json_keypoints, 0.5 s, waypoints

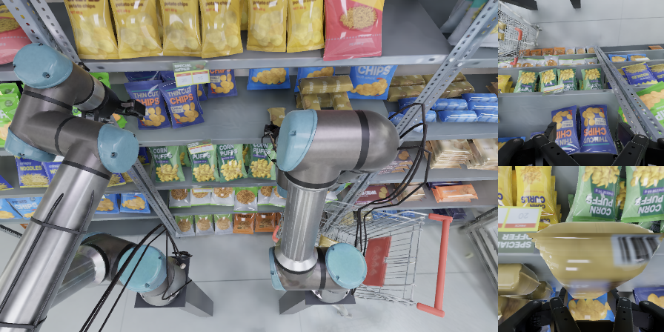R 559 -143 48, 87 2 -49, -2 100 0, 59. L 366 331 309, 45 -2 -89, 2 100 -1, 88. Camera -160 -4 877, 53 -1 -85, -2 -100 1
{"right": {"points": [454.5, -145.2, 106.1, 560.2, -182.3, 47.7, 558.6, -103.1, 48.0]}, "left": {"points": [311.6, 332.9, 415.8, 367.5, 384.6, 308.5, 364.9, 277.0, 309.4]}}

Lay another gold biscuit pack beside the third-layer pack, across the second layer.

{"right": {"points": [454.6, -145.2, 92.7, 560.4, -182.3, 34.5, 558.7, -103.1, 34.8]}}
